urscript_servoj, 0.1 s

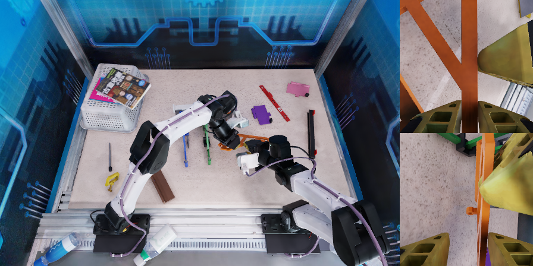R joints 19 60 18 6 -17 -85, 265 -163 99, 62 52 -58, 62 11 77, 31. L joints -45 131 114 -61 35 2, 271 -113 114, -30 -52 -80, -69 -47 56, 13. Camera -151 12 970, 49 1 -87, 0 -100 -1
servoj([0.3268, 1.0544, 0.3090, 0.0974, -0.2945, -1.4775]) # right
rq_move(169) # right
servoj([-0.7902, 2.2817, 1.9902, -1.0679, 0.6111, 0.0282]) # left
rq_move(220) # left

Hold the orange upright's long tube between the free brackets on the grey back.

servoj([0.3526, 1.1406, 0.3036, 0.2649, -0.2633, -1.4484]) # right
rq_move(167) # right
servoj([-0.7880, 2.2793, 1.9825, -1.0547, 0.6114, 0.0363]) # left
rq_move(255) # left
